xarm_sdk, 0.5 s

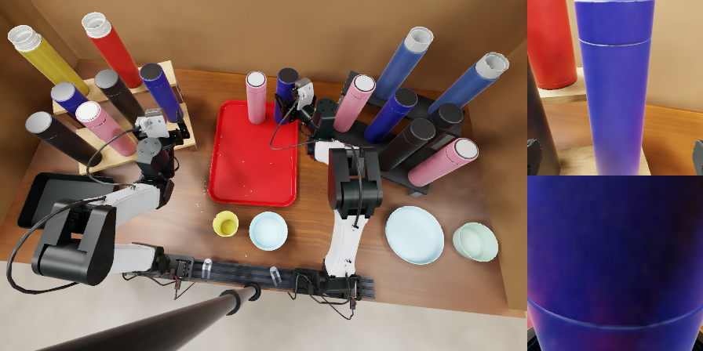R 568 -75 164, 76 64 -9, 64 -77 -2, 64. L 408 278 212, 96 27 -8, 27 -96 -1, 93. Camera 16 -48 866, 34 2 -94, 10 -99 2
right.set_servo_cartesian([567.6, -74.7, 163.9, -166.1, -84.4, 25.9])
right.set_gripper_position(584)
left.set_servo_cartesian([408.3, 278.3, 212.0, -175.1, -85.7, 11.0])
left.set_gripper_position(849)

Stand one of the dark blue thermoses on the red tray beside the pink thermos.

right.set_servo_cartesian([568.2, -74.8, 158.3, -166.8, -84.9, 26.3])
right.set_gripper_position(209)
left.set_servo_cartesian([427.1, 284.5, 211.5, -174.3, -85.5, 10.0])
left.set_gripper_position(848)
